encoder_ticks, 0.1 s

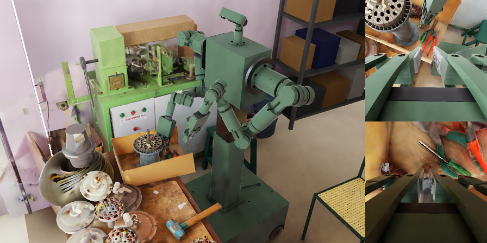R joints 103 -115 53 86 -20 -91 22, 400 -139 28, 36 10 -93, -26 97 0, 11. L joints -107 -118 141 -119 -9 128 17, 335 49 225, 8 -41 -91, -98 -17 0, 25. Camera 1213 1297 1374, -46 -68 -56, -83 56 0
3216,740,2649,3027,1817,1013,2294,11,832,710,3656,694,1949,3499,2246,25

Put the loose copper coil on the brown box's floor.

3210,743,2644,3031,1813,1019,2296,24,832,710,3656,694,1949,3499,2246,27
